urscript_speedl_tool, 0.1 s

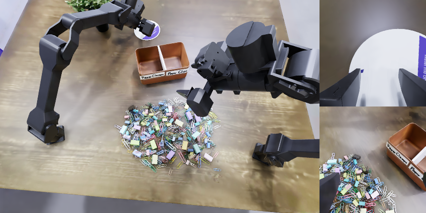R 75 400 238, -67 65 36, 48 0 88, 86. L -95 638 689, 28 74 61, 86 8 -50, 38. Camera 678, 0 93 37, 100 0 0

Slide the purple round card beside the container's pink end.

speedl(in_tool([0.000, 0.000, 0.000, 0.00, 0.00, 0.00]), a=5) # right
rq_move(0) # right
speedl(in_tool([-0.004, -0.010, 0.011, 0.00, 0.00, 0.00]), a=5) # left
rq_move(140) # left
